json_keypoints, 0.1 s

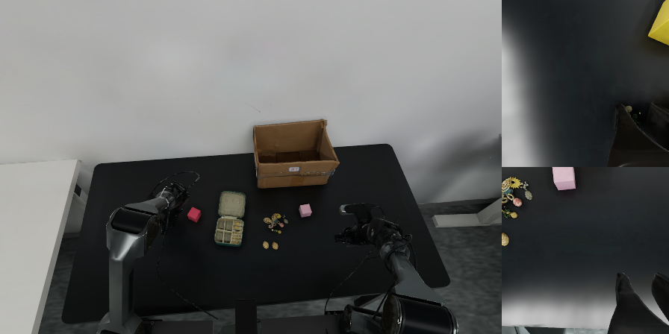R 240 -340 150, 30 2 -96, 5 -100 0, 26. L 378 270 15, 3 34 -94, 99 -15 -3, 23. Camera -80 -5 1050, 55 -4 -83, -5 -100 1
{"right": {"points": [204.4, -341.8, 264.4, 238.7, -316.7, 149.9, 241.0, -362.8, 149.8]}, "left": {"points": [374.8, 229.3, 127.7, 399.5, 266.8, 14.3, 356.6, 273.5, 15.5]}}

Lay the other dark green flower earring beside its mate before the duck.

{"right": {"points": [204.4, -341.6, 264.7, 238.6, -317.1, 150.0, 240.8, -362.2, 150.0]}, "left": {"points": [375.1, 228.5, 139.4, 399.1, 266.0, 26.0, 356.9, 273.1, 27.5]}}
